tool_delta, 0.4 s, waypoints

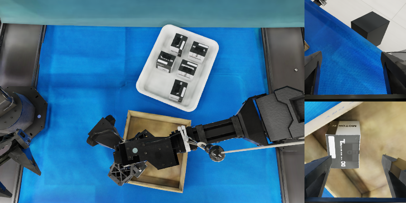R -44 700 25, 2 100 1, 63 -1 78, 61. L -292 554 -32, 53 56 -64, -77 1 -63, 70. Camera 800, 0 96 28, 100 -1 0

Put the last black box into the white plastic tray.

R493481513500502502501 L500500500500500500500
